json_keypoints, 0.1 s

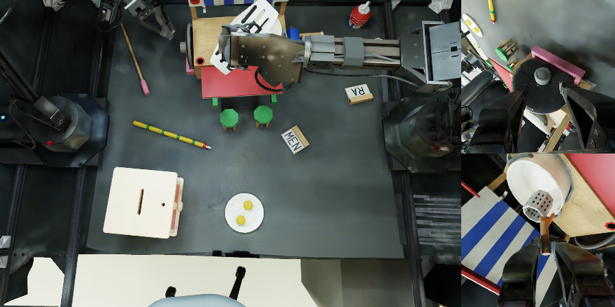R 173 15 234, 66 -5 -75, -55 65 -53, 10. L 235 196 127, -52 -54 -66, 77 5 -64, 39. Camera -239 26 818, 22 1 -97, 2 -100 -1
{"right": {"points": [93.2, 21.0, 323.3, 181.2, 5.5, 241.7, 164.6, 25.3, 225.7]}, "left": {"points": [297.4, 260.1, 206.4, 257.6, 197.0, 108.0, 212.5, 194.3, 145.4]}}

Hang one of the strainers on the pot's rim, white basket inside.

{"right": {"points": [99.1, 28.6, 330.4, 185.8, 20.2, 247.2, 174.7, 33.2, 236.8]}, "left": {"points": [297.5, 260.2, 206.4, 257.9, 197.2, 107.6, 212.2, 194.5, 145.5]}}
